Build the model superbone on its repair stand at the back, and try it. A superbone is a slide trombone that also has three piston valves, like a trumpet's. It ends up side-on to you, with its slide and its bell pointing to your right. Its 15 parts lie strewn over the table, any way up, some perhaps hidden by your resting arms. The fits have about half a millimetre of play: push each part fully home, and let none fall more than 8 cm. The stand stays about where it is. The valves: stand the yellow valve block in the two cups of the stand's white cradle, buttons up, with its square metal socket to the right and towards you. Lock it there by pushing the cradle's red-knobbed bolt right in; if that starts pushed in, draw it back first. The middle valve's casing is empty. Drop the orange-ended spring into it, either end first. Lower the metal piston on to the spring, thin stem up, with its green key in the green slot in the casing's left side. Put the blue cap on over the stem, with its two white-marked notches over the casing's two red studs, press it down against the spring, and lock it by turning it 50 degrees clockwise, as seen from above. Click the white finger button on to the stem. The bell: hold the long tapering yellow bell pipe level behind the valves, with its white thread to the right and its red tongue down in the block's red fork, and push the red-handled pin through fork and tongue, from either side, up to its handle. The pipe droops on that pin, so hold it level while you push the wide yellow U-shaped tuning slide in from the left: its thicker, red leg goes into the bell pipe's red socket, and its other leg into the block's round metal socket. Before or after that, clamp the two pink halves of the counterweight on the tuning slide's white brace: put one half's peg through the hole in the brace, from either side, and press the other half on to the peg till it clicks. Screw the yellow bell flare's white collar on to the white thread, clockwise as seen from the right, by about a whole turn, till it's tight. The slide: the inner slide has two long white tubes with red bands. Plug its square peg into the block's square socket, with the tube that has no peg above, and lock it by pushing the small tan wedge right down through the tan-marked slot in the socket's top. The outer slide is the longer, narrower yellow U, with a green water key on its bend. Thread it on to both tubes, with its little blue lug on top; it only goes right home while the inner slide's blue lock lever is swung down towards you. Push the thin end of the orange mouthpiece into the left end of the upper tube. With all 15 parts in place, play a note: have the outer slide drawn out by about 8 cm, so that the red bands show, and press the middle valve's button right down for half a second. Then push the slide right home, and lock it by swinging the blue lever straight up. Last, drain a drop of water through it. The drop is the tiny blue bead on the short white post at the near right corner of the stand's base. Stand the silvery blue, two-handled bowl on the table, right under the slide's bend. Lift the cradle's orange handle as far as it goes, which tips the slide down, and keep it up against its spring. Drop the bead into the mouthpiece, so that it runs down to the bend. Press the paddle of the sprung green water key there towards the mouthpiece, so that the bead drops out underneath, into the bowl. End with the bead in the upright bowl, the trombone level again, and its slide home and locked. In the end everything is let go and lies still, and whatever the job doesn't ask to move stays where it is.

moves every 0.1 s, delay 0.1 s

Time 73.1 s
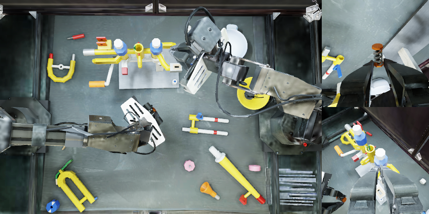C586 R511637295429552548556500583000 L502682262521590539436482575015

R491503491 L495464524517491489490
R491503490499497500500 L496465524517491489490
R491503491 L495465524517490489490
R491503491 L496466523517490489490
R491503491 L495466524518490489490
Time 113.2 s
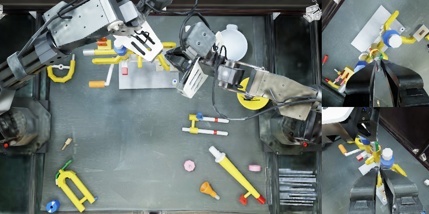C586 R508638292428552546554501584000 L486642302512598517572503431007

L497490503502498498494
L497491504502498498494
L497491504502499498494
L497490504502499498494
L497490504502499498494
L497490504502499497494
L497490504502499498494
L497489504502499498494
L497487504502499498494
L498487504502499498494
L499488505502499497494
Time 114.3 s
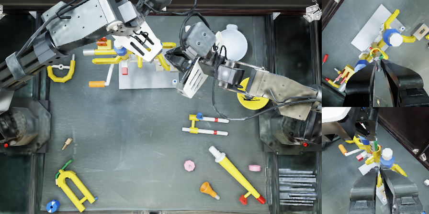C586 R508638292428552546554501584000 L485642302512598516572503431007

L499491505502499497494
L499492505502499497494
L498492505502499498494
L497492505502499498494
L497491505502499498494
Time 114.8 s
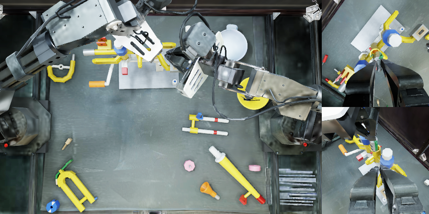C586 R508638292428552546554501584000 L485642302512598517572503431007

L498492505502499498494
L497491505502499498494
L497491505502499498494
L497491505502499498494
L498492505502499498494
L498492505502499498494
L498492505502499498494
L498492504502499498494
L498492505502499498494
L498492504502499498494
L498492504502499498494
L498492504502499498494
L498492504502499498494
L498492504
L498492504
L498492504
L498492504502499498494
L498492503
L499493501
L499494500
L499494501
L499494501
L499493501
L499493501
L499493501
L499493501
L499493501
L499493500
L499494501
L499494500
L499494501
L499494501
L500495500
L500495500
L499495501
L499495501
L499495501
L499495501
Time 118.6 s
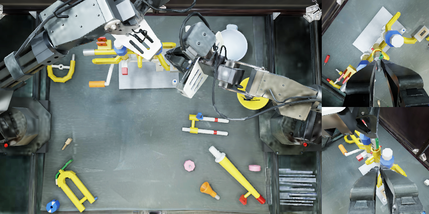C586 R508638292428552546554501584000 L485641303512598518572504431007

L499495501
L500496500
L500497500
L500498501
L500499500
hold
L501500500
L501502500
L501503500
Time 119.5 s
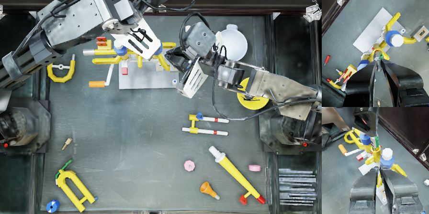C586 R508638292428552546554501584000 L485640303513597519573503431007

L501504499
L500507499
L500507498
L500509498
L500510498
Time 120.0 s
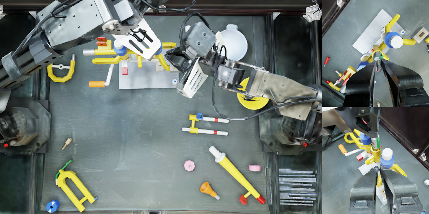C586 R508638292428552546554501584000 L485641304514597519572503431007

L499511498
L499510498
L500510498
L500513498
L500515498
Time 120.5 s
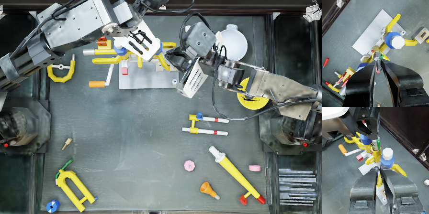C586 R508638292428552546554501584000 L485642304515597520573503431007

L500517498
L500519498
L500521498498500503494
L501523498498500503494
L500500500500500500494
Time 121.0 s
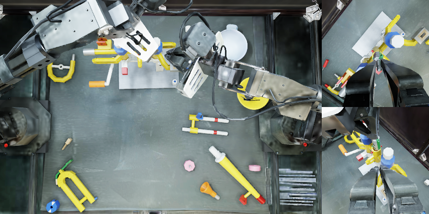C586 R508638292428552546554501584000 L485643304518596522572502431007

L500500500
L501502499
L502504500
L501504500
L502504499
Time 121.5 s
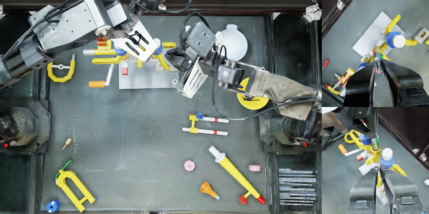C586 R508638292428552546554501584000 L484642304518596521572502431007

L502504500
L502505499
L502507499
L503508500
L503509499499501502494
L502510498498501503494
L502510498498500504494
L502509497498501504494
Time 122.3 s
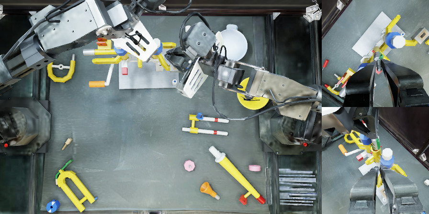C586 R508638292428552546554501584000 L485642304518596521572502431007

L501509497498501503494
L501509497499501503494
L502508497
L503508497
L504508496
L503508498
L501508498
L502508500
L502507501
L503507500
L504508501
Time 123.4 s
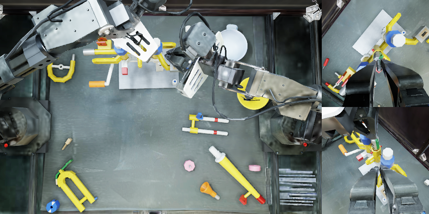C586 R508638292428552546554501584000 L484643304516597520572503431007

L505508500
L504507498
L504507497
L503507496
L502508497
L502509499
L502511499
L502512499
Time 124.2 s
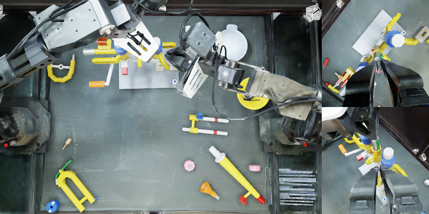C586 R508638292428552546554501584000 L485643304516597520572503431007

L502514498
L503515498
L502515498
L502514498
L502515498
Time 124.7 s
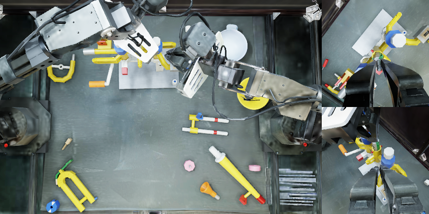C586 R508638292428552546554501584000 L485645304516597521572503431007

L502517498
L502519498
L502520498498500503494
L502519498498500503494
L502519498
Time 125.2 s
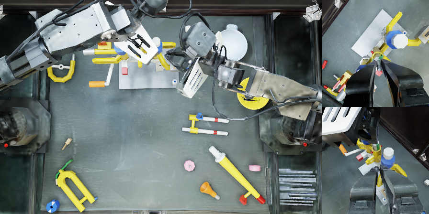C586 R508638292428552546554501584000 L485648304517596520572502430007

L502519499
L501518499
L501516499
L501513499
L501514499
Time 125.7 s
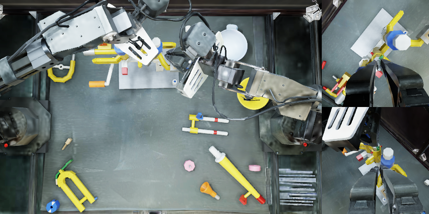C586 R508638292428552546554501584000 L485649304517596520571502430007

L501513499
L501513499
L501513499
L501513499
L501513499
L501512499
L502510500500503501494
L502508500500507500494
L502508500499510501494
L502509500499510501494
L501509500499507501494
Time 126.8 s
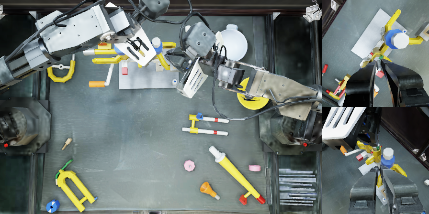C586 R508638292428552546554501584000 L485649304519596520566502425007

L501509499499503501494
L501509500
L501509500
L501509499
L501509499
L501509500
L501509499
L501508500498499502494
L501508500498497503494
L501508500497496503494
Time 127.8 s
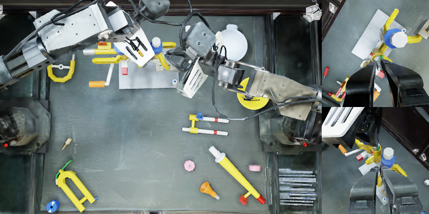C586 R508638292428552546554501584000 L485650304520596519564502423007

L502507500498495503494
L501506500498495503494
L502505500497495503494
L502505500498495502494
L501505500498495502494
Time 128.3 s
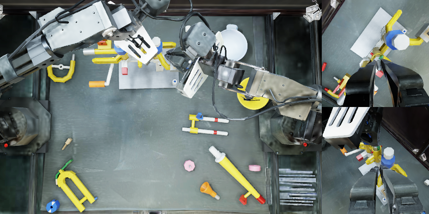C586 R508638292428552546554501584000 L485649304517597518570501428007

L501507500498497502494
L501509500
L502512499
L501514500
L502514500
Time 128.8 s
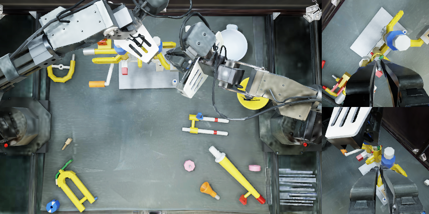C586 R508638292428552546554501584000 L485649304516597518571501430007

L502513499
L502512499
L502513499
L502513499
L502513499
L502513499
L502513500
L502513499
L502513499
L502513500
L502513499
L502511500499496501494
L502509500500493501494
L502509500500491501494
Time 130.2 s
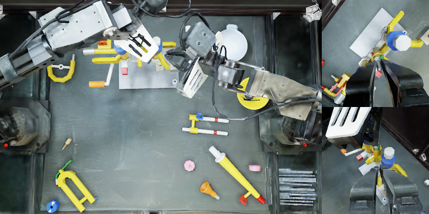C586 R508638292428552546554501584000 L485650304517597519574500433007

L501508500500491501494
L501509501499490502494
L501509501499490502494
L500500500500500500494
L500500500500500500494
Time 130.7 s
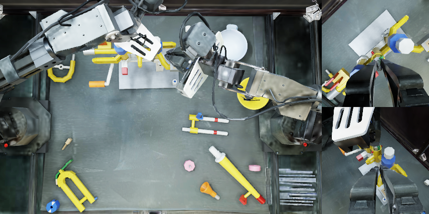C586 R508638292428552546554501584000 L485650303515597520581500442007

hold
hold
hold
L500501500500501501494
L500501500499503501494
L500501500499504501494
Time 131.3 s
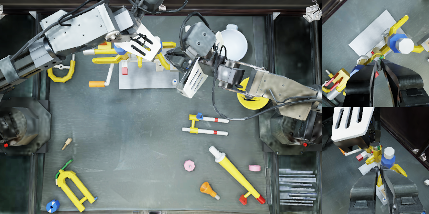C586 R508638292428552546554501584000 L485650303515597520581500441007

L500501500499505501494
L500502500499505501494
L500501501499505501494
L500501501499505502494
L500502500498505502494
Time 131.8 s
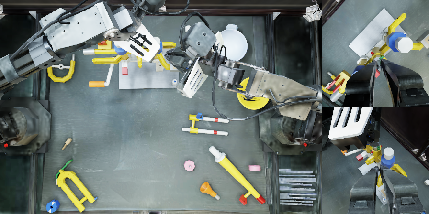C586 R508638292428552546554501584000 L485650304516597518576500435007

L500501501498505502494
L500502501499505502494
L501504500499504501494
L500506500
L500508500
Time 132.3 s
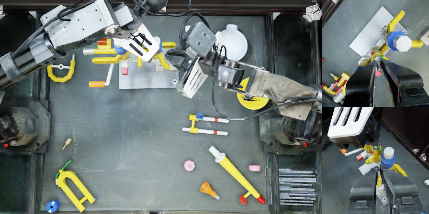C586 R508638292428552546554501584000 L485649304515597517573500432007

L500511500
L499510500
L500510500
L500510500
L500510500
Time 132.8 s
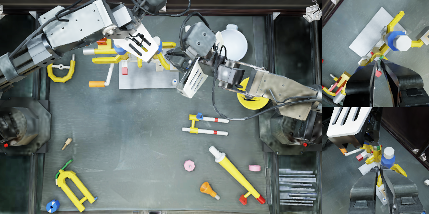C586 R508638292428552546554501584000 L485650304517597517573499432007

L500510500
L500509500
L500510501
L500510500
L500510499
L500509500499501502494
L499507501
L500506500499501502494
L500504500499501502494
L500503500499501502494
L500500501
L500504501
L499507501500502500494
L500507500
L499510500499502500494
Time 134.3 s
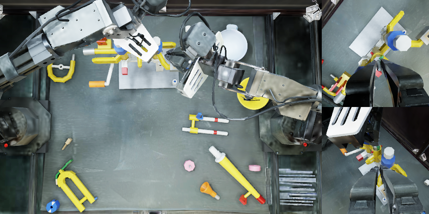C586 R508638292428552546554501584000 L485650304517597517572499431007

L499513500498502500494
L499513501497502500494
L499512500497501502494
L499512501496500504494
L499512500496499506494
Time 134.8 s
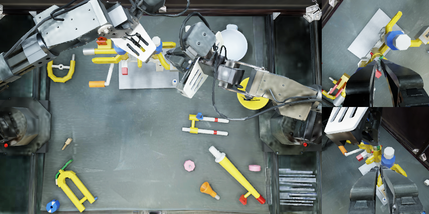C586 R508638292428552546554501584000 L485650304520597516571497430007

L500513501497498507494
L500512500499498506494
L500512500501498506494
L499512500501500504494
L499512501501501503494
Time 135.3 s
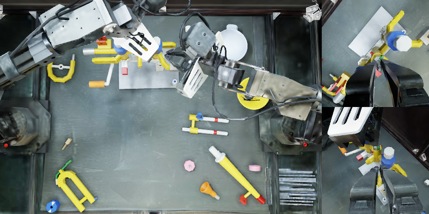C586 R508638292428552546554501584000 L485650304516597516573499432007

L499513500500502502494
L499512501
L499512501
L500512500499501502494
L500512500499501503494
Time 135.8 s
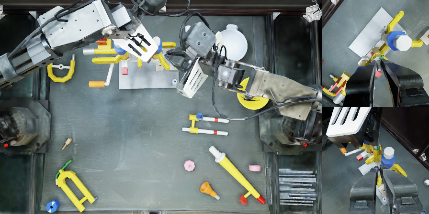C586 R508638292428552546554501584000 L485650304517597517573499432007

L500513501499501503494
L500513500498501503494
L500513500498501503494
L499513501499501503494
L499513501499501503494
L500512500499501503494
L500512500499501503494
L500513500499501503494
L499513501499501503494
L500512501499501503494
L500513500499501503494
L500511500498501503494
L500510500498501504494
L499509501498501504494
L500507500499501503494
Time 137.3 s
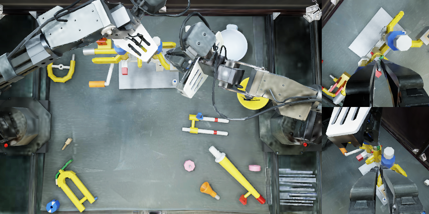C586 R508638292428552546554501584000 L485650304517597517573499431007

L500505501499501503494
L500505501499501503494
L500503501499501503494
L500502501
L499505501500501501494
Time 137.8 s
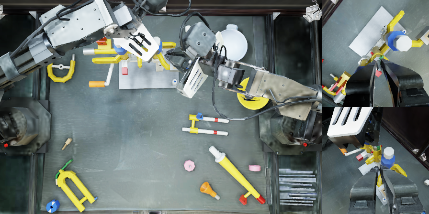C586 R508638292428552546554501584000 L485650304516597516573500431007

L500508500
L499508500
L499511500499502500494
L499514500498503500494
L500514500498502500494
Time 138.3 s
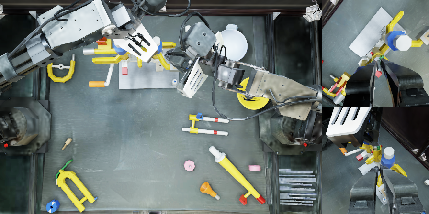C586 R508638292428552546554501584000 L485650304519597517572498430007

L500514500497501502494
L500514500496500504494
L500514500496499506494
L500514501497499507494
L499514500499499507494
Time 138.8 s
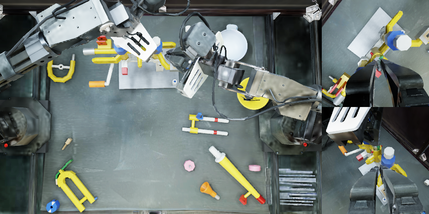C586 R508638292428552546554501584000 L485650304518597515572497431007

L499514500500498506494
L500515500501500505494
L500514500501501503494
L499514500
L500515500499501502494
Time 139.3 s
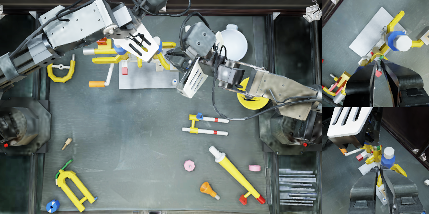C586 R508638292428552546554501584000 L485650304517597517573499432007

L500514500498501502494
L500515500498501503494
L499514501498501503494
L500515500499501503494
L499515500498501504494
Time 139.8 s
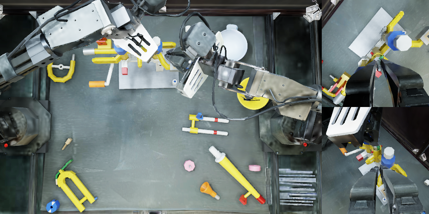C586 R508638292428552546554501584000 L485650304518597517573499431007

L499515500498501504494
L500514501499501504494
L499515501499501504494
L499514500498501503494
L500510500499500502494
L500506500
L500503500500500501494
L499502500
L499503500500500501514
L499503500500500501514
L500503500500500501512
L500503500
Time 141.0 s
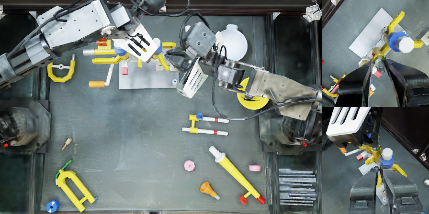C586 R508638292428552546554501584000 L484650304518597517573499431019

L500503499
L500503499
L500503499
L500503499499507503500
L500502499498513505500
L500501499497517506500
L501500500497517506500
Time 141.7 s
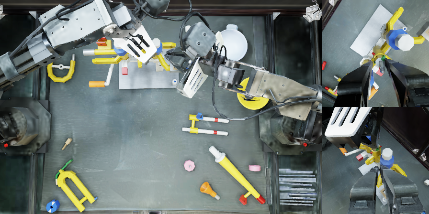C586 R508638292428552546554501584000 L484650304515598515566501425020

L501500500497518506500
L501500500497518505500
L501499499497518505500
L501499500497518506500
L501500499497518506500
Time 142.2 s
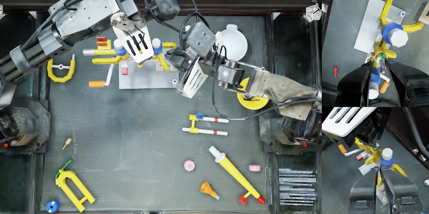C586 R508638292428552546554501584000 L485650306508599507540503408020

L500499499497518506500
L500500499497518505500
L500499500497518505500
L501499500497518505500
L501498499497518506500
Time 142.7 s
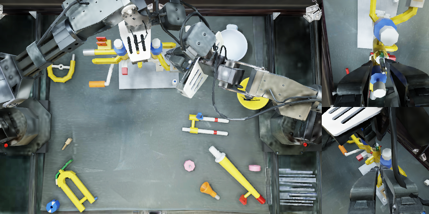C586 R508638292428552546554501584000 L485650306501600502516502401020

L500498499498511504500
L501499499499505501500
hold
hold
L501499498
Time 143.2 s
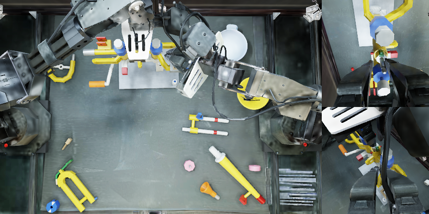C586 R508638292428552546554501584000 L486649307497600500504501400020

hold
hold
hold
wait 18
L501500499501502500500
L501499498502504500500
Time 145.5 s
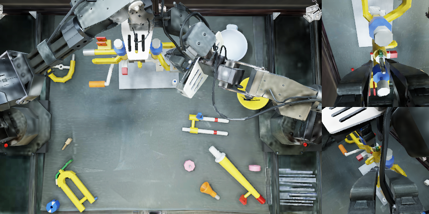C586 R508638292428552546554501584000 L486649307497600500503500400020

L501499497502505500500
L501499497502505500500
L501500498502503500500
hold
L501500500501500499480
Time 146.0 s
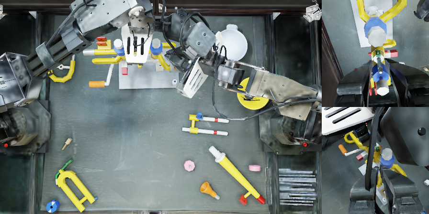C586 R508638292428552546554501584000 L486649306497600503497503400020

L500501500500500500480
L500501500500500500492
L500501500500500500494
L500501500500500500494
L500501500500500500494
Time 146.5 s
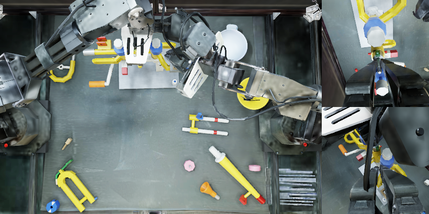C586 R508638292428552546554501584000 L486649306498600503497503400007

hold
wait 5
L500498500
L500496500
L501497500500488500494
L501498501500477500494
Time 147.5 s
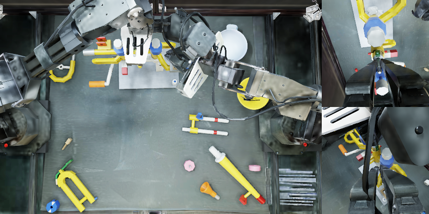C586 R508638292428552546554501584000 L486648305498600503501503400007

L501500501500467500494
L502501501500462500494
L500500500500500500494
L500500500500500500494
L499500500500497500494
